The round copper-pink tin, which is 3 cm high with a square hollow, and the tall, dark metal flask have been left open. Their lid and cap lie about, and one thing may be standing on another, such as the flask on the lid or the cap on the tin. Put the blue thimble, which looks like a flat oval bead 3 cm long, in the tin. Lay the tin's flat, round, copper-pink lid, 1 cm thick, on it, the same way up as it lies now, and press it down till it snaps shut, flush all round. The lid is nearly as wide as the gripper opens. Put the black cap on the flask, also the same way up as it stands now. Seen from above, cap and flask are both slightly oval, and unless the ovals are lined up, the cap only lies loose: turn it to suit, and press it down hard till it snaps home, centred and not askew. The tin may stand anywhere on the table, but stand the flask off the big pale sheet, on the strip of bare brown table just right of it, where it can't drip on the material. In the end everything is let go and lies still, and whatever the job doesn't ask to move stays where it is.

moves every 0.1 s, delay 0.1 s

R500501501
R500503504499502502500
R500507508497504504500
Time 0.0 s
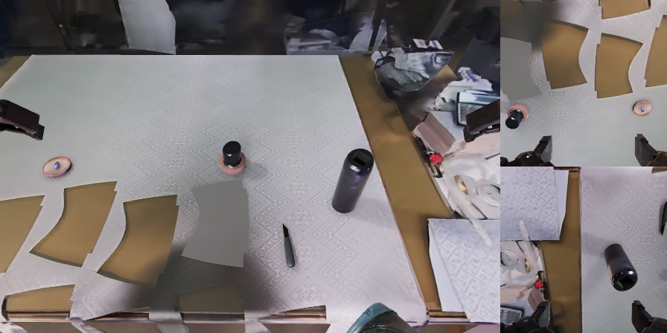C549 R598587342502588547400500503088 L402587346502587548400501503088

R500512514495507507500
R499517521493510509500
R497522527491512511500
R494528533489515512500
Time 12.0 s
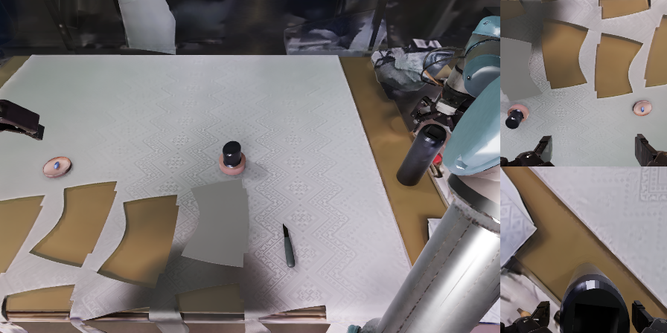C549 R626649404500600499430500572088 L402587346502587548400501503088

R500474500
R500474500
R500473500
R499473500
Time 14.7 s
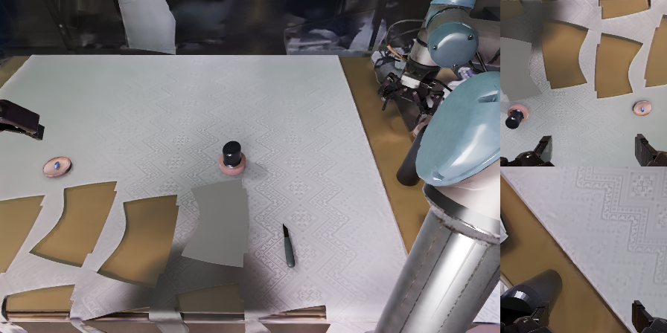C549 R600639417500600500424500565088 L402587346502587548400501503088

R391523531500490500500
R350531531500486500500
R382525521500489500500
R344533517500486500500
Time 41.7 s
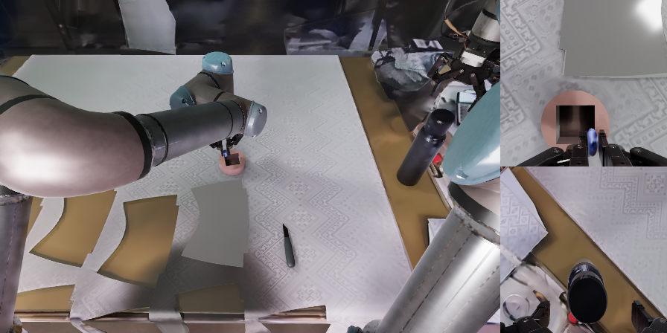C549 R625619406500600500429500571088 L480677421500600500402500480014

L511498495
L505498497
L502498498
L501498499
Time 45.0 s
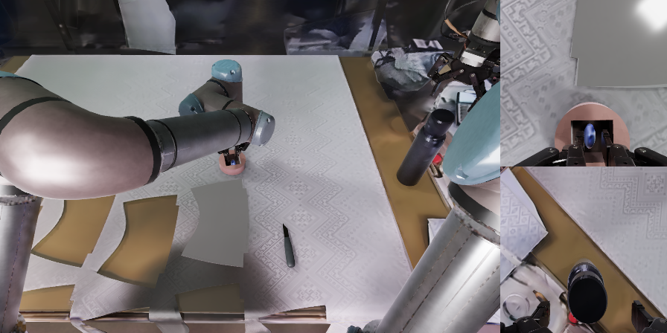C549 R625619406500600500429500571088 L485680418500600500402500481029

L501482501500500500540
L501488501500500500535
L501492501500500500527
L501494500500500499526
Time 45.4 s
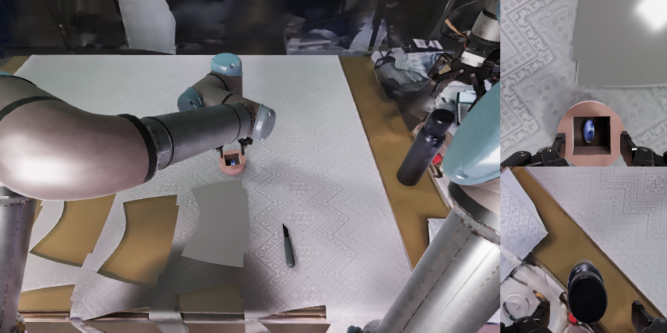C549 R625619406500600500429500571088 L485676419500600500402500481069

L501495500501500499512
L500496500
L500497501
hold
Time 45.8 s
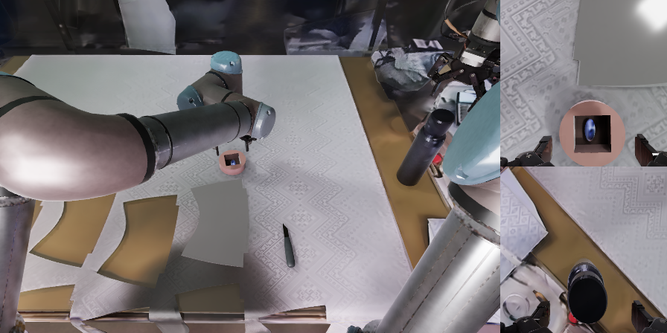C549 R625619406500600500429500571088 L485675419500600500402500481088

hold
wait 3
L490501503499499501500
L465503513499493501500
L426505526499485500500
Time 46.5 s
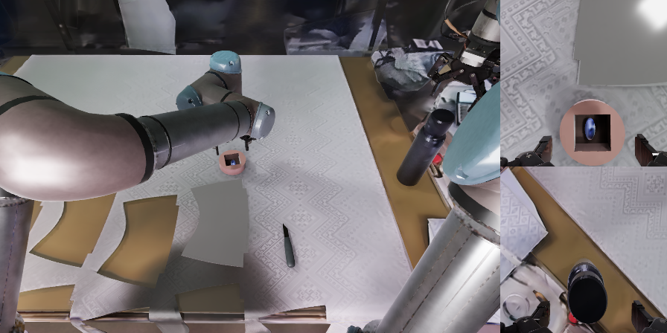C549 R625619406500600500429500571088 L484675419500600501402501481088

L380507537500476500500
L393507532500478500500
L358509533500472500500
L391507522500478500500
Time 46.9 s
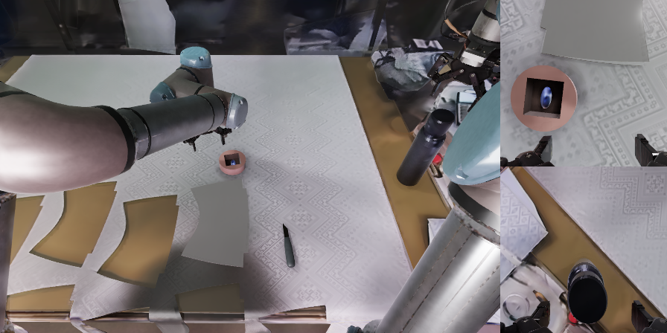C549 R625619406500600500429500571088 L462676426500600501406500467088

L354509520500472500500
L386507513499478500500
L348509508499470500500
L382507503499477500500
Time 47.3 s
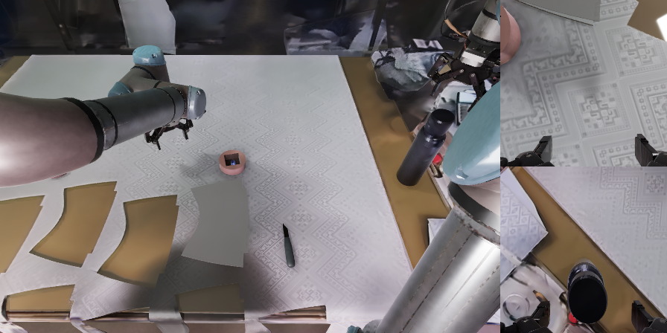C549 R625619406500600500429500571088 L432677431500600501415500448088

L347509494499470500500
L382508492500477500500
L354509481500471500500
L389508482500478500500
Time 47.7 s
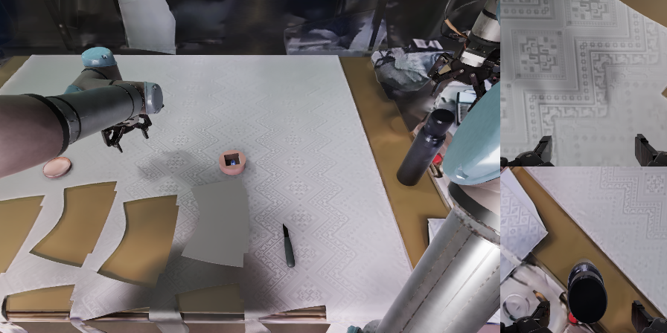C549 R625619406500600500429500571088 L399679430500600500428500431088

L368508472500473500500
L401507476500480500500
L390507468500477500500
L394507464500478500500
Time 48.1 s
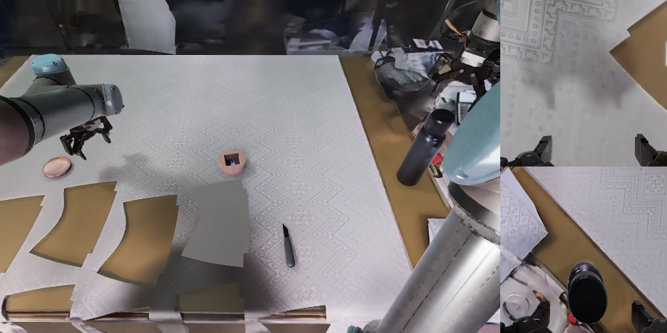C549 R625619406500600500429500571088 L370680424500600501443500418088

L409506467499481500500
L434505475499486500500
L459503484499491500500
L478503491499495500500
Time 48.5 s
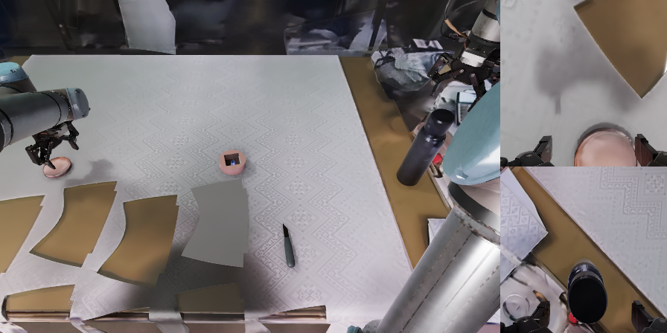C549 R625619406500600500429500571088 L348681417500600501457500410088

L490502495
L495502498
L498502499
hold
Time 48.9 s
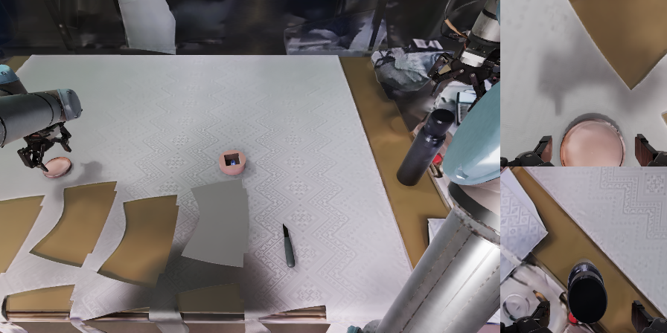C549 R625619406500600500429500571088 L345681415500600500460500409088

hold
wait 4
L501505500
L502511499
L503517499
